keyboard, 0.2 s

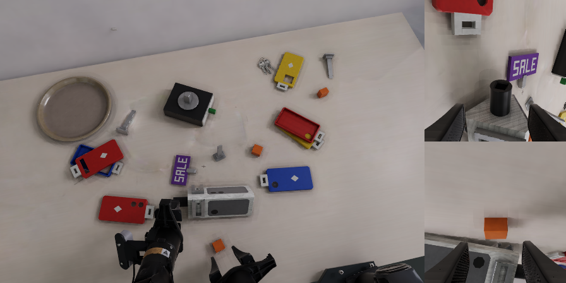R 27 717 19, -28 76 58, -90 0 -44, 44. L -89 698 108, 8 71 69, 1 -70 72, 55. Camera 764, 0 92 38, 100 0 0

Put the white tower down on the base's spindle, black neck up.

L> x1
